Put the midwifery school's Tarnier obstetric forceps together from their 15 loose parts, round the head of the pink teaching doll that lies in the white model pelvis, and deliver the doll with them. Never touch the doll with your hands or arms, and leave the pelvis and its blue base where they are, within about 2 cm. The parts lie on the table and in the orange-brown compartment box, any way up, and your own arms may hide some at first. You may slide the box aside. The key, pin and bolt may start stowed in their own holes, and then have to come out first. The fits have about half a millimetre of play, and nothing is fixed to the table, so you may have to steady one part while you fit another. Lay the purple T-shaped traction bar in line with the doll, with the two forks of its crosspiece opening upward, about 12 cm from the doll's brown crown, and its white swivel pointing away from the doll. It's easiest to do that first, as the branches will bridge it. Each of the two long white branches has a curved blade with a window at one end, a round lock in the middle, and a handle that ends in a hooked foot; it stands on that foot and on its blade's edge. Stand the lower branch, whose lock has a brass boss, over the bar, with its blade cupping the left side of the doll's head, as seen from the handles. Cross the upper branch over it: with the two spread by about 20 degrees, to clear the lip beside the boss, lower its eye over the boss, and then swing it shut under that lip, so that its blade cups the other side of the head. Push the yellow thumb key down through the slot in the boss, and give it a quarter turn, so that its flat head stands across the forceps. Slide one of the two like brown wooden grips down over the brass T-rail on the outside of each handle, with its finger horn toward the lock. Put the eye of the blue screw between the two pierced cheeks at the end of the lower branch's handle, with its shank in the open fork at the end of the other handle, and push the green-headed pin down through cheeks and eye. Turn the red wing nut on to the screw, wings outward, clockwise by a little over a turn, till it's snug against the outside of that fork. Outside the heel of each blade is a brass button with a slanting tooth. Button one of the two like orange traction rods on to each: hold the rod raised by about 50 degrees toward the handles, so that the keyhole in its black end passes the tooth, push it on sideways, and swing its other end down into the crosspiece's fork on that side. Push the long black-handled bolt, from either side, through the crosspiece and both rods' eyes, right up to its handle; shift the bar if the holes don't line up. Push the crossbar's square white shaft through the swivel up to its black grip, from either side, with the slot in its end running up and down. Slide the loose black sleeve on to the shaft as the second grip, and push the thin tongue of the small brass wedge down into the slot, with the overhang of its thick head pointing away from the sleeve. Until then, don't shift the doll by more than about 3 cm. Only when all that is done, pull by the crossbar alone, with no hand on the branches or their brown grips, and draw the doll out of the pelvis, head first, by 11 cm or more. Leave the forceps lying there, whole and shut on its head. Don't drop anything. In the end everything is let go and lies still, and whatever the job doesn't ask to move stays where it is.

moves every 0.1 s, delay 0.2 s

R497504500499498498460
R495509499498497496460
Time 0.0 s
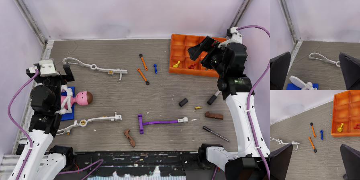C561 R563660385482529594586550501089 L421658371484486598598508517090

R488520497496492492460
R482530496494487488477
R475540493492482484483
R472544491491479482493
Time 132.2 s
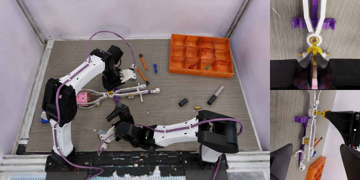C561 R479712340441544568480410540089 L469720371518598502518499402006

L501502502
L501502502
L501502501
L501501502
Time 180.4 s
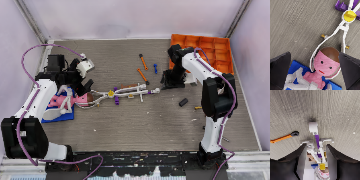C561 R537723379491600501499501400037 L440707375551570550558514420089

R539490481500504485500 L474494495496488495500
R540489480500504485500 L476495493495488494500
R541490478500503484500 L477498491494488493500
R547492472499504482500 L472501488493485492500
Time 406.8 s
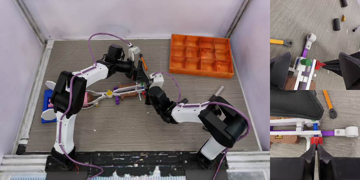C561 R511725374469543584595523523005 L512716388590541512538436433089

R497503499492498531496
R497503500493498530496
R496503500493498530495
R495503499494497530495
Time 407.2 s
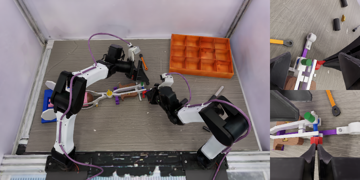C561 R513726374458538582584550520005 L512716388590541512538436433089

R496504499493497530496
R496504499493497530496
R496504498493497530496
R495503497495497522495
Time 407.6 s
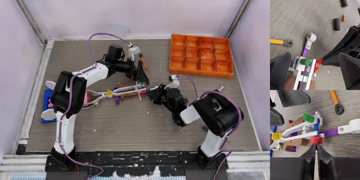C561 R514727375447528580564575516005 L512716388590541512538436433089

R495501496496497514495
R494500496497497506496
R495501497498497503496
R495501497499498502495
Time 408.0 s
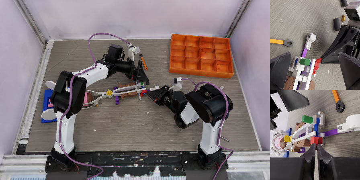C561 R515728376443522579551585513005 L512716388590541512538436433089

R496501498
R497500499
R497500499
R497500499
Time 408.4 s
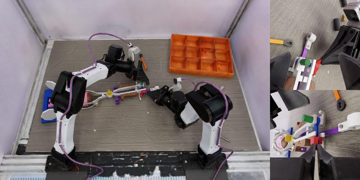C561 R514728375442522579549586512005 L512716388590541512538436433089

R498500499
R498500499
hold
hold
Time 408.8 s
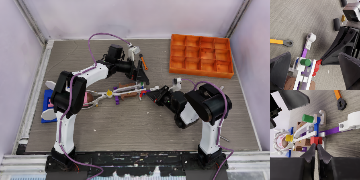C561 R514728375442521579549586513005 L512716388590541512538436433089

R499500500500500500514
R500500501500500500512
R500500501500500500510
R500499502
R500498502
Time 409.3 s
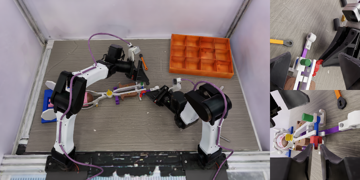C561 R514728375441522578548587513016 L512716388590541512538436433089

R501498502
R501498502
R501498502
R502498500
R504497498
R508495492
R512492486
R514480483
R515467487
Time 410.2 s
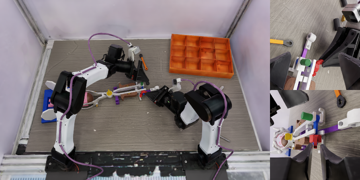C561 R514729374441523578549586512016 L512716388590541512538436433089

R509457495501500500500
R505459500498500498500
R500471502491499495500
R498479506487498493500
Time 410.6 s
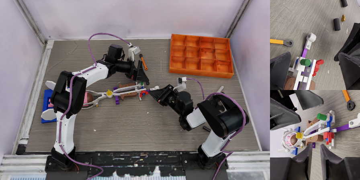C561 R518716371442517579547587516016 L512716388590541512538436433089

R499494504480498490500
R502508500476497487500
R506522494472497486500
R508530490470496485500
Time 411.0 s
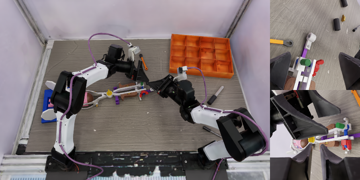C561 R516703375442526577550586509016 L512716388590541512538436433089

R511533486470496485500
R511532484470495486500
R511533482470495487500
R512532479470495488500
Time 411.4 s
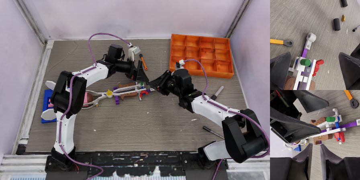C561 R517708375445550567560580490016 L512716388590541512538436433089

R505531484474496490500
R500528489479496493500
R496525494484497495500
R496519495488497496500
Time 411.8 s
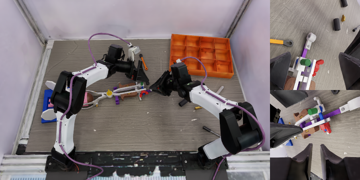C561 R518716374449569551567569473016 L512716388590541512538436433089

R494511498493498498500
R494506501497498500500
R493506502
R491506502
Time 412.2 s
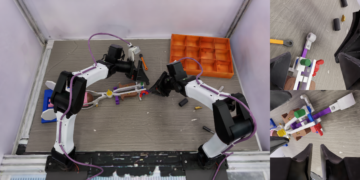C561 R518721374451575544570564467016 L512716388590541512538436433089

R490505504
R488502506
R489500506
R491498504
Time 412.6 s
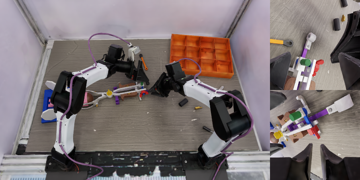C561 R517724374452577542570563466016 L512716388590541512538436433089

R493497503
R493497501
R493497501
R494497501
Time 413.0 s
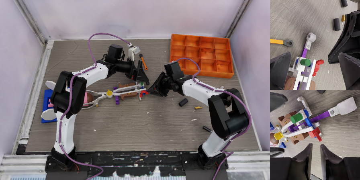C561 R516724375451576543570563467016 L512716388590541512538436433089

R495497501
R497498501
R498499500
hold
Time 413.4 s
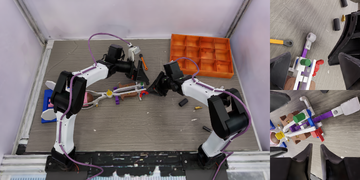C561 R515723376451575543570564468016 L512716388590541512538436433089

hold
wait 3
R499505500500499500483
R498509501500499500483
R498513501500499500491
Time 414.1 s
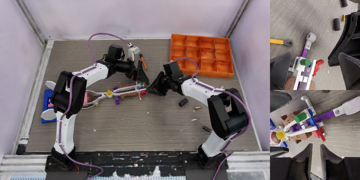C561 R515723375450575543570564468008 L512716388590541512538436433089

R499515500
R500515498
R502517497
R503516494
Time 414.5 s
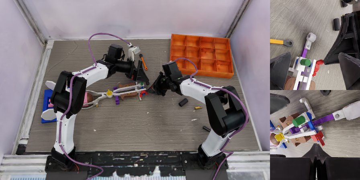C561 R514726377449575543569565469000 L512716388590541512538436433089

R503517493
R504516493
R504516494
R504518493
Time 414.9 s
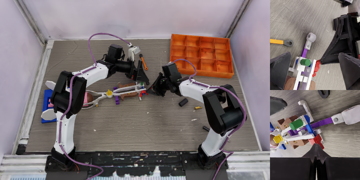C561 R513728377449574544569566469000 L512716388590541512538436433089

R504518493
R504517493
R504514493
R505514493
